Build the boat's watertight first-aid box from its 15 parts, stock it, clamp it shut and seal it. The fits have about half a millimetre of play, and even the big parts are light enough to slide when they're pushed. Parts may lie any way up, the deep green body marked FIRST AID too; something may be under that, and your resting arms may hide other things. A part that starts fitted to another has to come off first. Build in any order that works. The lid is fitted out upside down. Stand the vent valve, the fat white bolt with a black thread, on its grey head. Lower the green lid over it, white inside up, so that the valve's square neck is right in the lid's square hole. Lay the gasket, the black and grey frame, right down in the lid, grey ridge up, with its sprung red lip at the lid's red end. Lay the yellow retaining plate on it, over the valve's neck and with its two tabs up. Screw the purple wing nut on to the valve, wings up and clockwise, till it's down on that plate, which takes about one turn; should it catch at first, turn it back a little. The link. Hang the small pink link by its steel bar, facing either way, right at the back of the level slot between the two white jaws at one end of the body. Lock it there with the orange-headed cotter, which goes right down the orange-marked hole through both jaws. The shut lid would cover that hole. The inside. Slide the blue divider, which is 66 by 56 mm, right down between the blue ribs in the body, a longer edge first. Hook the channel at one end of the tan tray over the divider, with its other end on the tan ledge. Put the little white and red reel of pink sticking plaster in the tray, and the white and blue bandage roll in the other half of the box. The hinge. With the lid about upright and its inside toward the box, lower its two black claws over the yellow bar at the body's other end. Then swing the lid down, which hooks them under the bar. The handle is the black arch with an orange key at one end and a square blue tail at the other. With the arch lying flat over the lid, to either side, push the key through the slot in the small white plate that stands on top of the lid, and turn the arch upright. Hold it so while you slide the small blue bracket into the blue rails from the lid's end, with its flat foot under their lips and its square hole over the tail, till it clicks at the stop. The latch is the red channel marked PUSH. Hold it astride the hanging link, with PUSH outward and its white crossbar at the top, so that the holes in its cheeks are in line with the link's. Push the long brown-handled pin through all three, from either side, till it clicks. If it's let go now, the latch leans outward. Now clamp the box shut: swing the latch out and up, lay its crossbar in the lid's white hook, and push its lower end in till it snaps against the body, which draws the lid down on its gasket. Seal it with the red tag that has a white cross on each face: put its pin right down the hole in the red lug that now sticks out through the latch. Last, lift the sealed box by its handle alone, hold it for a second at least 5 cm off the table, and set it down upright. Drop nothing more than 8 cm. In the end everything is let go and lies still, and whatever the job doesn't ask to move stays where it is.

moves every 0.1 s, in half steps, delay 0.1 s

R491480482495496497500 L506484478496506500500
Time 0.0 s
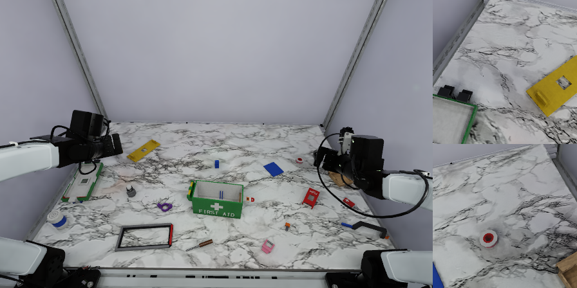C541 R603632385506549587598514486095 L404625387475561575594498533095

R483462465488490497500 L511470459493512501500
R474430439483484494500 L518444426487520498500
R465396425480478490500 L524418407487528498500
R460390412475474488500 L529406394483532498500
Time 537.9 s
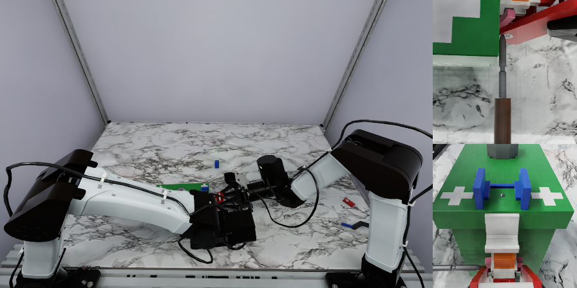C541 R506651351406534496495497600037 L500654326506589546599490505009

L502506505501508503492
L502508505501510503492
L502508505501510503492
L501508507502504501492
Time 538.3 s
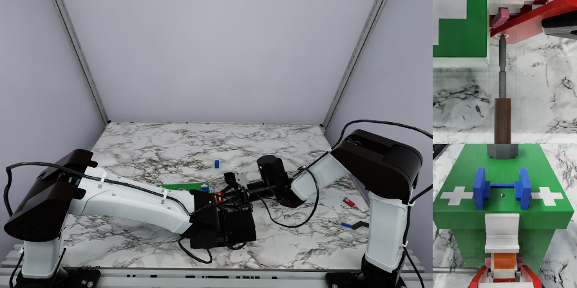C541 R506651351406534496495497600037 L500654326506589546600492501009

L501508507502496496492
L499510506501492494492
L501510507502488492492
L499510506502486492492
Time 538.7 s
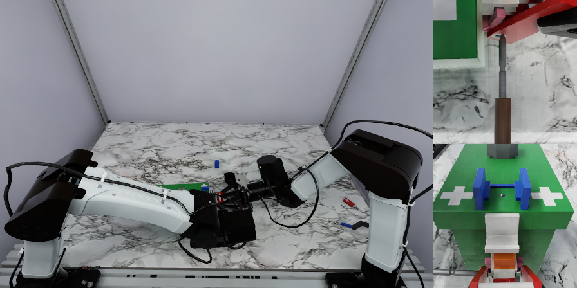C541 R506651351406534496495497600037 L500654326507589546600492501009

L499510506502486492492
L497512507502492496492
L497512507502498501492
L494512508501502503492
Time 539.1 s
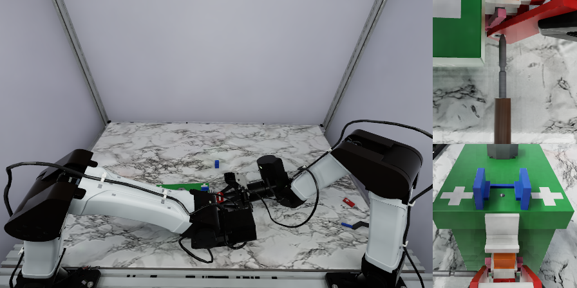C541 R506651351406534496495497600037 L501654326507589546599490504009

L494512508503504504492
L494512508
L496512509
L496512509
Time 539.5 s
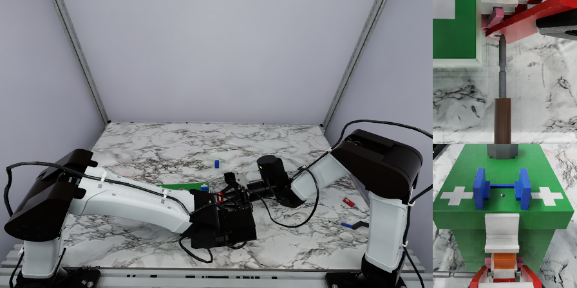C541 R506651351406534496495497600037 L501654326507589545600491502009

L494512508
L495512506
L495510506
L497506507
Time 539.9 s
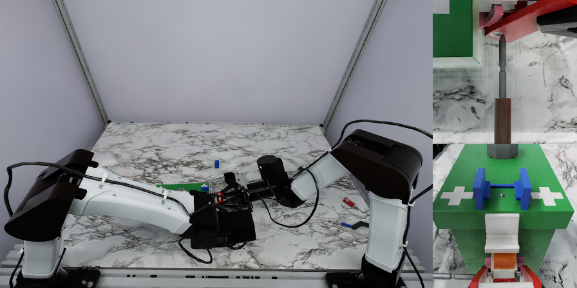C541 R506651351406534496495497600037 L501655326508589545600491501009

L497502507
L497502507
L497502507
L497502505
L496502505
L496502505
L496502505
L496500503
L496500503
L496500503
L496500503
L496500503
L496500503
L496500503
L495500506
L492500507503502504492
L492500507502498501492
L490500506501494498492
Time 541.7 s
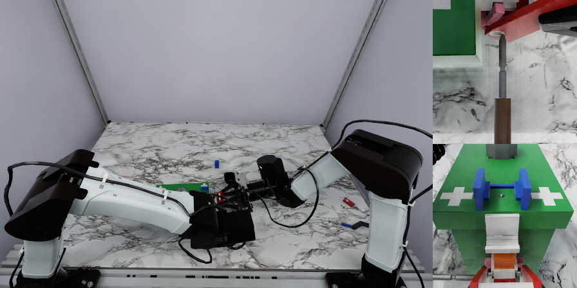C541 R506651352406534496495497600037 L500656327508589546600491501009

L492498507500498500492
L494498504500502500492
L497498496
L497498496496500498492
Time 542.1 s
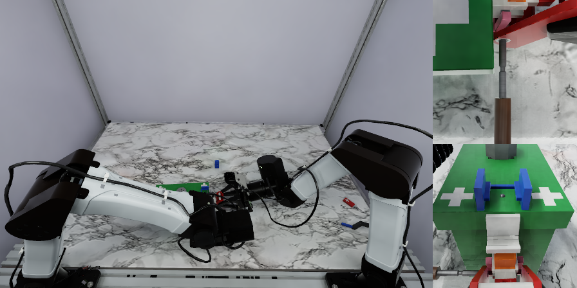C541 R506651352406534497495497600037 L500656328507588548600491502009

L497498496
L497496496
L499496497
L499496497
L499496497
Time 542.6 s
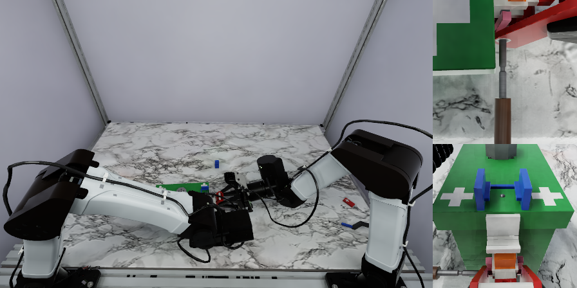C541 R506651352406534497495497600037 L500656328507588548600491501009

L499496497
hold
hold
hold
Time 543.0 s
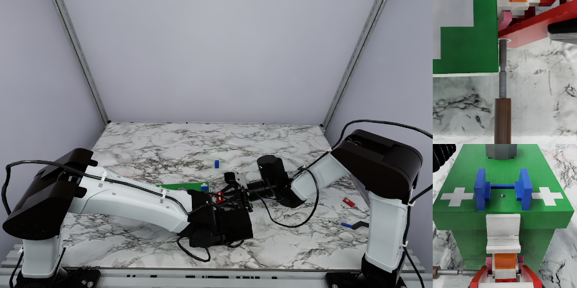C541 R506651352406534497495497600037 L500656328508588547600490502009

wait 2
R500502500497498501490 L503498499500496500492
R502502501497494501490 L505498503500492500492
R501502498497494501490 L506498505500492500492
R499504493496492500490 L507498508502492501492
R499508493496494498490 L505502509502494501492
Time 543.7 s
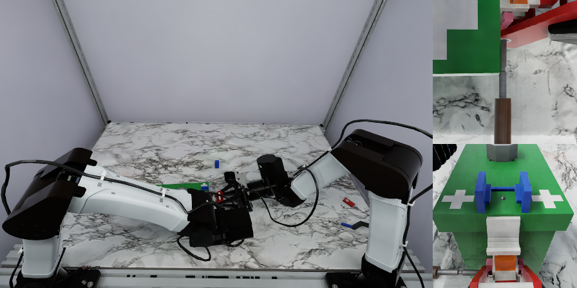C541 R506650352406533495494497600037 L500655328508588546599490503009

R501510494496494498490 L506504510
R502512492496496498490 L506508510
R502514492 L506508510
R501514494 L506510510
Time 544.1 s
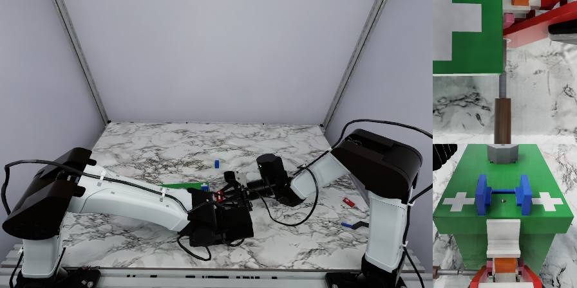C541 R506650352406533495494497600037 L500655328507588546599490504009

R502514492 L506510512
R502514492 L506510512
R502516492 L506512512
R501514494 L506510512
R501512494 L506508514
R502512492 L505508513
R503512493 L506508512
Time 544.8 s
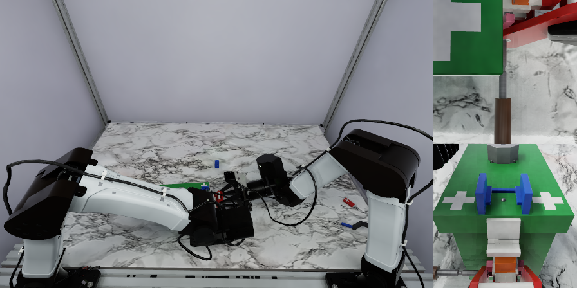C541 R505651352406532495493497600037 L500655328507589546599490505009

R503510490 L504506511
R503510490495498496490 L504506511
R503512490495498496490 L504506511
R503510493495498497490 L504506511
R503510490495498497490 L502506510
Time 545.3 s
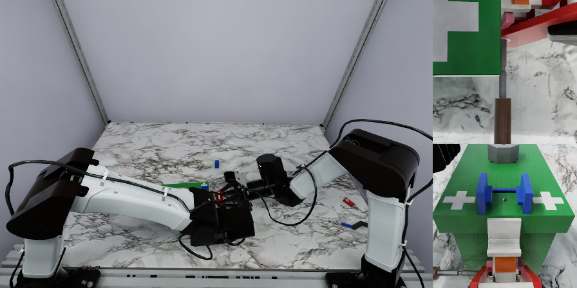C541 R505651352406532495493496600037 L500655328506589546599490505009

R502510492495498497490 L500506509
R502508492 L500504509
R502508492 L500504509
R502506492 L500504509
R502506492 L500504509
R501506494 L500504509
R502506492 L500504509
R501504494 L500504509
R501504494 L500504509
R501504494 L500502509
R503504495 L500502509
R501504494 L500502509
R503504495 L500502509
R503504495 L500502509
R504502497 L505500504504498500492
R505500503 L506498501507496499492
R505498503 L506496501507496499492
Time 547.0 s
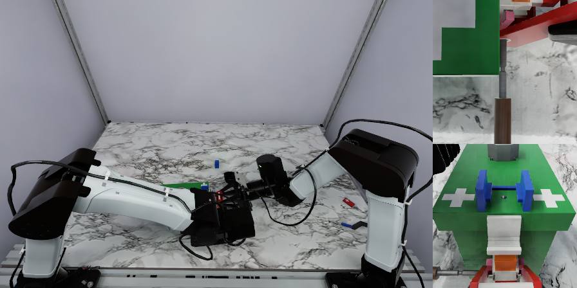C541 R505651352406532494493497600037 L500656328506589546599491506009

R504500497496496498490 L505498504507498499492
R500500491 L504498511507498499492
R500502491 L504498511509500500492
R501502494 L504500511509500500492
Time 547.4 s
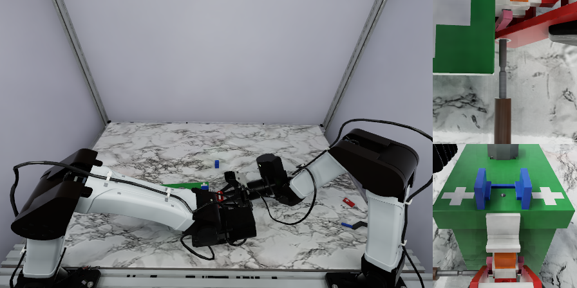C541 R506651352406533493492498600037 L501656328506589546599490507009

R501504494 L504500511509500500492
R501506494 L501502512508500502492
R501508494 L501504512508500502492
R500508491 L501504512508500502492
R501508494 L501504512508500502492
R502506492 L500502513509500500492
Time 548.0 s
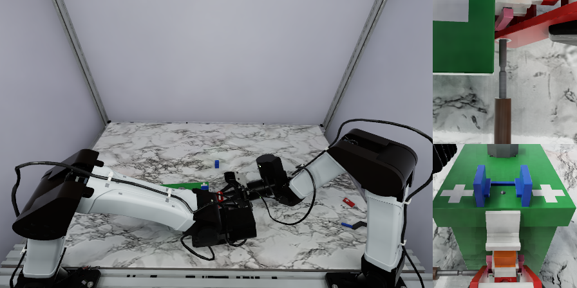C541 R506652352406533493492498600037 L501656328506589546599490507009

R501504494 L500500513509500500492
R502502492 L499500515508500502492
R501502494 L499500515508500502492
R501502494 L499500515508500502492
R501502494 L499500515508500502492
R501502494 L499498515509500500492
R501502494 L499498515509500500492
R501502494 L499498515509500500492
R501502494 L499498515509500500492
R501502494 L499498515507500499492
R501502494 L499498515507500499492
R501502494 L499498515506500501492
R501502494 L499498515506500501492
R501502494 L500498513507500499492
R501502494 L500498513507500499492
R502502496 L501498507506500501492
R502500501501500498490 L500498500506500501492
L500498500506500501492
R500502496498498499490 L500496504509500500492
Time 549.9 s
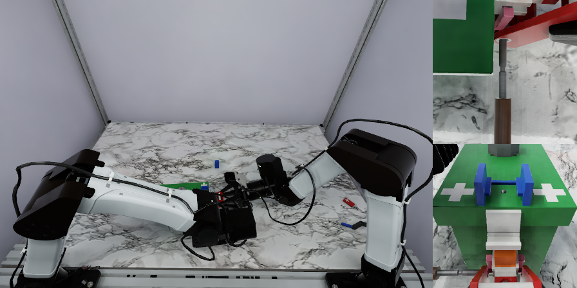C541 R506652352406533493492497600037 L501656328505589546599490507009

R498502490 L500496509509500500492
R500500491 L500494509509500500492
R500498491 L500492509509500500492
R499494493 L500490509509500500492
R499492493 L499488511509500500492
R499490493 L499486511509500500492
R499488493 L499484511508500502492
R499488493 L499484511509500500492
R499488493 L498482513509500500492
R499488493 L500484513509500500492
R499490493 L501486516509500500492
R499490493 L501486516509500500492
R499490493 L501486516509500500492
R499490493 L501486516509500500492
R499490493 L501484516509500500492
R499490493 L501486516509500500492
R499490493 L501486516509500500492
R499490493 L501486516509500500492
R499490493 L501486516509500500492
R499490493 L501484516509500500492
R499490493 L501486516509500500492
R499490493 L501484516509500500492
R499490493 L502484514509500500492
R499490493 L501484516509500500492
R502496496 L501492507507500499492
R502500501 L502498501507500499492
L502498501507500499492
R500500496 L500496504507500499492
R498500490496498498490 L498496508509500500492
R498498490 L498494508508500502492
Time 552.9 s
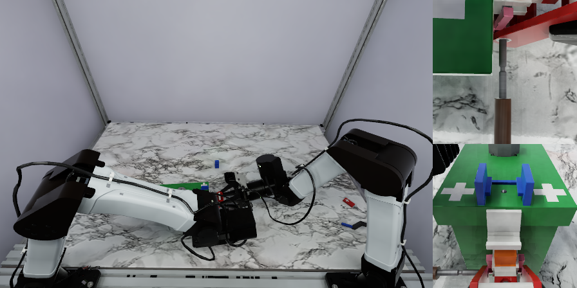C541 R506652352406533493492497600037 L501657328505589546599490507009

R498496490 L497492510508500502492
R499492493 L497488510508500502492
R499490493 L497486510508500502492
R499488493 L497484510508500502492
R499486493 L497482512508500502492
R499484493 L497480512508500502492
R499484493 L498480513509500500492
R499486493 L500482513507500499492
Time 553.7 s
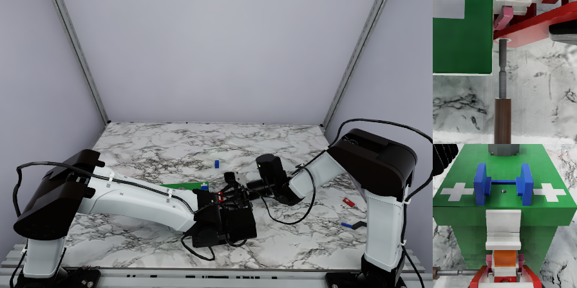C541 R506652352406533493492497600037 L501657328505589546599490507009

R499488493 L501482516508500497492
R499488493 L501482516507500499492
R499488493 L499482515509500500492
R499488493 L498484514509500500492
R499488493 L498484514509500500492
R499488493 L498482514509500500492
R499488493 L498484514509500500492
R499488493 L498484514509500500492
R499488493 L498482514509500500492
R499488493 L498484514509500500492
R499488493 L498484514509500500492
R499488493 L498484514509500500492
R497488492 L498484514509500500492
R499488493 L498484514509500500492
R500490496 L500486509507500499492
R499492497 L500490504507500499492
R500494500500500500490 L500494500507500499492
R501498503 L500496496506502501492
L501496494506502501492
L499496493506502501492
R504498502 L502496492506502501492
R505496503 L503496493506502501492
R505496503 L503496493506502501492
R505496503 L505494494
R505496503 L503494493
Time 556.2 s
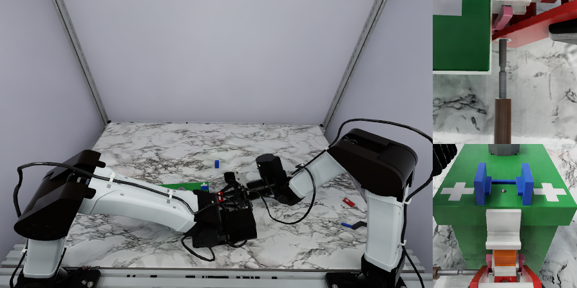C541 R506652352406533493491497600037 L501657328505589546599491507009

R505496503 L503494493
R505496503 L503494493
R505496503 L503494493
R505496503 L503494493
R505496503 L504492495
R505496504 L504492495
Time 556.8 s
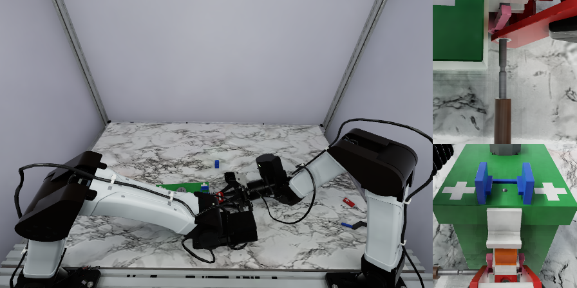C541 R506652352406533492490498600037 L501657328505588548599491506009

R504496506 L505492498
R504496506 L505492498
R502496505 L504492500
R501496507 L503494499
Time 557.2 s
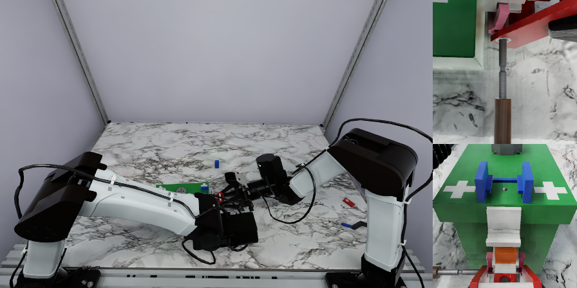C541 R506652351406533491490499599037 L501657327505588548599491506009

R501496507503506499490 L502494501
R501496507503506499490 L502494501
R501496507504506500490 L502494501
R501496507504504500490 L502494501
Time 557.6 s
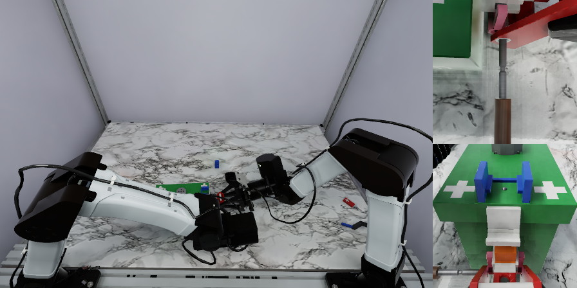C541 R507652351406533491490499599037 L501657327506588548599490506009

R498498508504504500490 L501496503
R498498508504504500490 L498496504
R498498508 L498496504
R498498508 L498496504
R498498508 L498496504
R498498508 L498496504
R498498508 L499496502
R498500508 L499496502
R499500506
R499500506
R499500506
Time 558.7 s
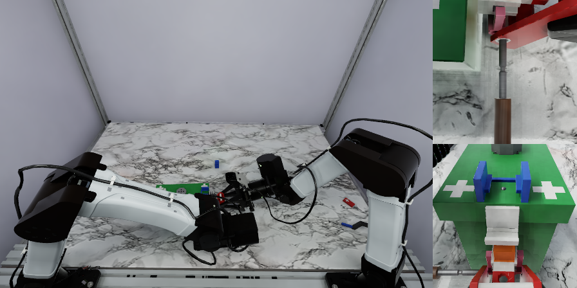C541 R507652351406534491490499600037 L502657327506588548599490506009

R499500506
R500500504
R500500504
R500500504
R500500504
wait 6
R496498498502504501490 L499498497501502498492
R497498492502506501490 L498496495503504499492
R495498493502506501490 L498496495
R496498494 L499496493
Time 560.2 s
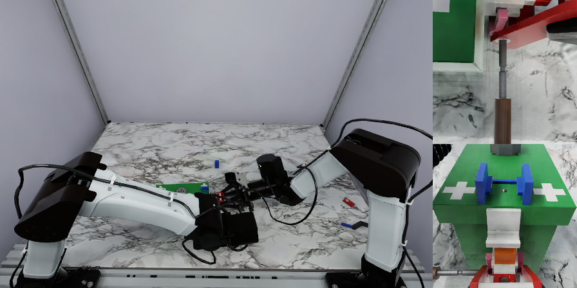C541 R506652352406534494492497600037 L501656328505587548599491506009

R496498494 L496496494
R496500494 L496498494
R499502493 L497500492
R499504493 L499502493
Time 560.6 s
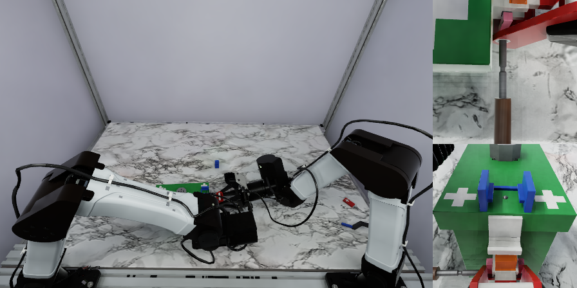C541 R506651351406533495493495600037 L500656328505587549599491506009

R501504494494500499490 L499502493
R501504494494500499490 L499502493
R501504494 L499502493
R501504494 L501502494
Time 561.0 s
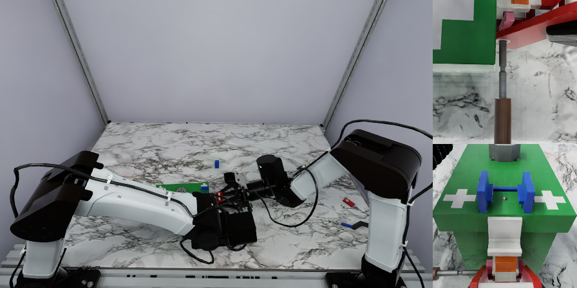C541 R506651351406533495494496600037 L500656328505587549599491506009

R501504494 L501502494
R501504494 L501502494
R501504494 L501502494
R500504496 L503502495
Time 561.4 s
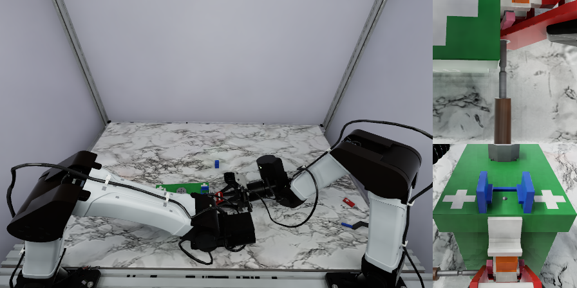C541 R505651351406533496494497600037 L500656327506587550599490505009

R500502496 L502502496
R500504496 L502502496
R500504496 L502502496
R500504496 L502502496
R500502496 L502502496
R502502496 L502502496
R502502496 L502502496
R499502497 L502502496
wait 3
R500500500 L500500500501500498492
R501500503 L499498502
R501502498498498499490 L498498504503498499492
R500504496 L498498508
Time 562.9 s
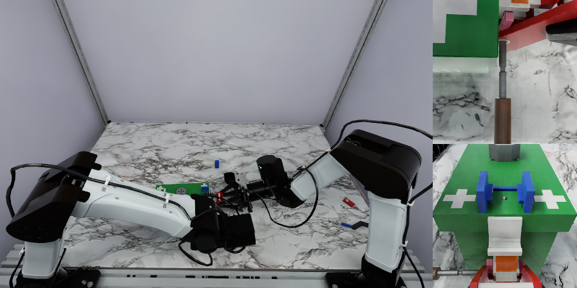C541 R506651351406533495494497600037 L500656327506586550599490504009

R499504497 L498500508
R501504498 L500500509
R501506498 L500502509
R503506499 L499502511
R503508499 L499504511
R503508499 L499504511
R502508501 L499504511
R504508502 L501506512
R504508502 L500504513
R504506502 L498504513
R504506502 L498504513
R504506502 L498502513
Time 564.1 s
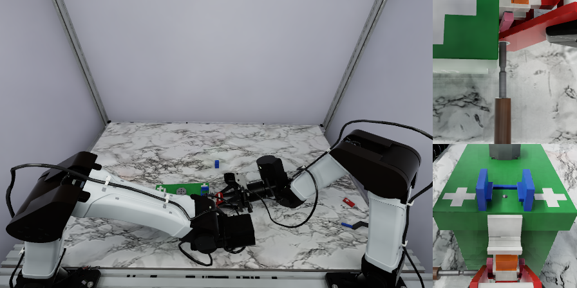C541 R506651351406533494493498600037 L500656328506586551599490505009

R504504506 L499502506
R502502510
R502502510 L498502495
R502502510 L498502495
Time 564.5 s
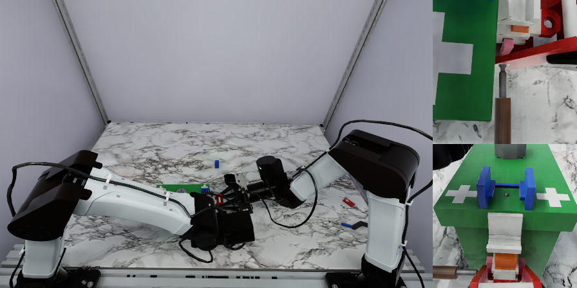C541 R506651350406533492491498600037 L500656329507585552599489505009

R502502510 L498502495
R502502510 L498502495
R501502507 L498502495
R501502507 L497502496
R500502504 L499502497
R499502506 L499502497
R500502504
R500502504
R500502504
R500502504
R500502504
R500502504
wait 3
R498502490496504498490 L499498511502504501492
R498502477497508496490 L496498522504508500492
R500504467493504497490 L493494537507506499492
R501506456491498496490 L493490548510502498492
R502508459488494497490 L495490551509498495492
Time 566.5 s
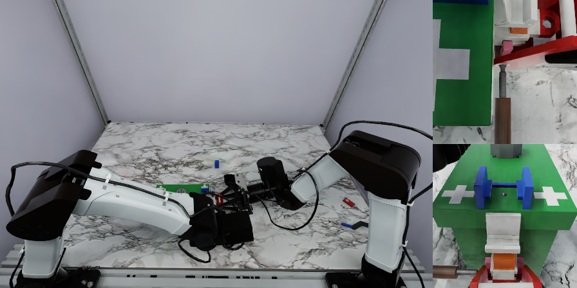C541 R506652350406533496495498600037 L499656330506585552600492501009

R501508461488492497490 L498490555508496493492
R502508459488490497490 L499490553508494493492
R503506457487488498490 L499488553506494492492
R502506454487488498490 L501488549507494490492
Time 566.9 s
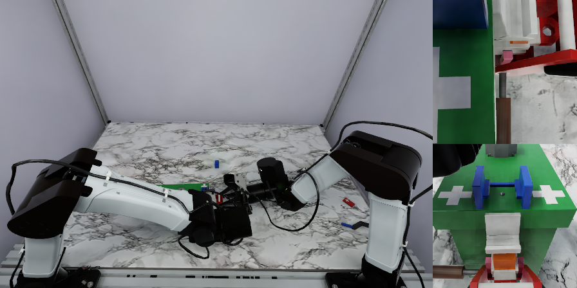C541 R506652351406534499498497600037 L499656332506585552600494499009

R503508453487486498490 L502488547507492490492
R502508450487484498490 L502488543507492490492
R503508448486484498490 L502488541508492488492
R505506458489488499490 L503490535505492489492
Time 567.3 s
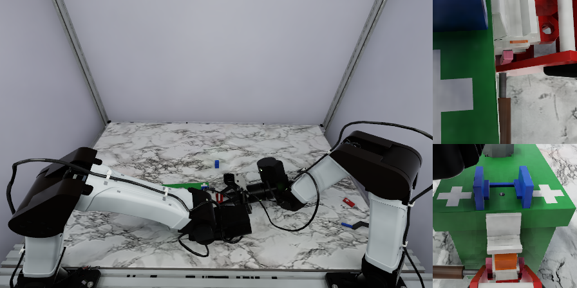C541 R506652351406534500499496600037 L499656333506585552600494498009

R506504465491490500490 L505492531503492488492
R505502471491492500490 L504494529503494488492
R504502473492492498490 L503494526501494489492
R504500478494494499490 L505496522501494489492
R505498485496496500490 L505498518498494490492
R504496491497498501490 L505498513498496490492
R504496491 L505500513496496489492
R504496491 L505500513496496489492
R504496491 L505500513496496489492
R504496491 L505500513496496489492
R504496491 L505500513496496489492
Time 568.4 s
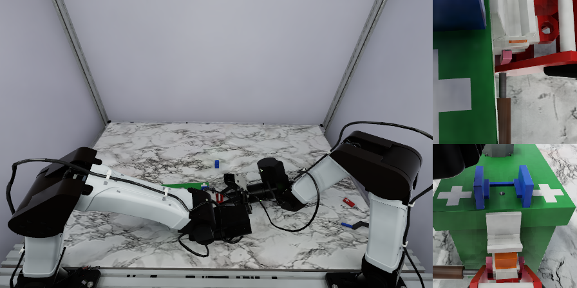C541 R506652351406534501499496600037 L499656333506585552600494498009

R504496491 L505500513497496492492
R504496491 L506500512498496495492
R503498490 L502500510
R499498488 L500500509
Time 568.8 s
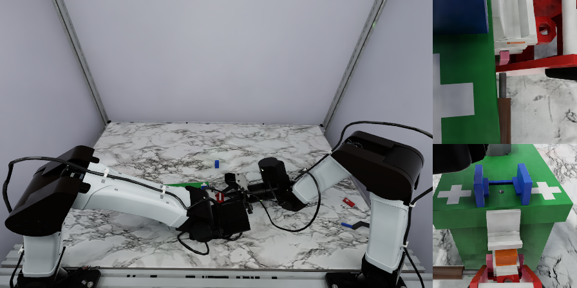C541 R506652352406534502501496600037 L499656334509585551599490499009

R499498488 L498500508
R499498488 L499500506
R498498490 L499500506
R496498489 L497500507
R496498489 L497500507
R498498490 L497500505
R498498490 L497500505
R498498490 L497500505
R498498490 L497500507
R503502475493488501490 L503496512509494500492
R508506460487480500490 L508492520516490499492
R508510442483474498490 L507486537521488499492
R506514423479468499490 L503482555525486499492
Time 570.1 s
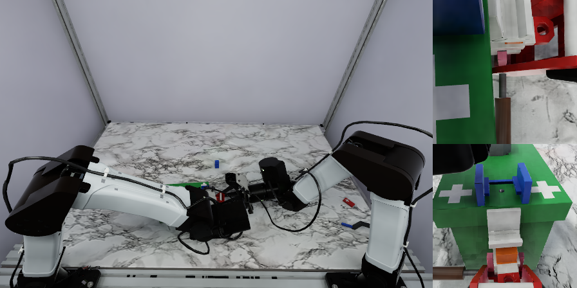C541 R507651351406534500499498600037 L500656334510585551599489500009

R504512440483476498490 L501484554523488502492
R504514446486478498490 L499484557523490502492
R504514446486478498490 L500484555523490502492
R504514446486478498490 L500484555523490502492
R504514446486478498490 L500484555523490502492
R504514446486478498490 L500484555523490502492
R504510460490484497490 L501488545519492502492
R505508471492488498490 L502492538516492503492
R505508480495490497490 L504494533514494502492
R504508482496492498490 L502494532514494502492
R504506487496494498490 L504496529512494503492
R503504493498496499490 L504498524512496503492
R504502497501498498490 L504500520509496504492
R503502504503500499490 L506500516509498504492
R505500509504502500490 L506502512507498503492
R504500511 L506502512506498505492
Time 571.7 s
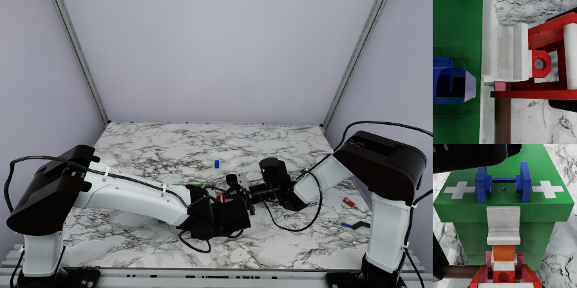C541 R507651349406534497497500600037 L501656335510585552599487501009

R504500511 L506502512506498505492
R504500511 L506502512506498505492
R502500510 L504504511506498505492
R502500510 L504504511506498505492
R502500510 L504504511507498503492
R500500509 L502504510505498503492
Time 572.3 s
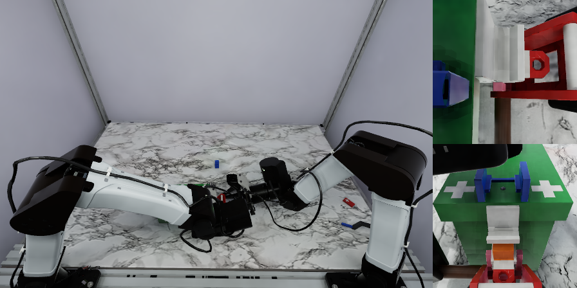C541 R508651350406534497497500600037 L501656335509585552599489501009

R501500507 L502502510506498501492
R501500507 L503502508506498501492
R499500506 L501502507
R499500506 L501502507
